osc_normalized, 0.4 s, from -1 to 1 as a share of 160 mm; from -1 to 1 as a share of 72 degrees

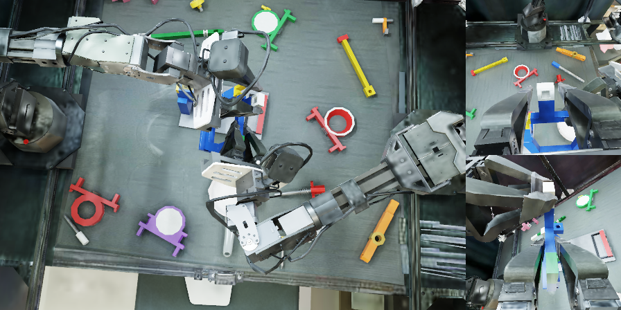R -51 -9 300, 95 13 -28, -5 -82 -57, 12. L -12 -35 342, -4 -83 -56, -100 2 5, 32. Camera -272 -11 1031, 23 1 -97, 7 -100 0

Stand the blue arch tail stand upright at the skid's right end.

[0.089, -0.007, -0.110, -0.044, -0.008, -0.008, 1.00, 0.012, 0.115, 0.082, 0.000, 0.000, 0.000, -0.02]
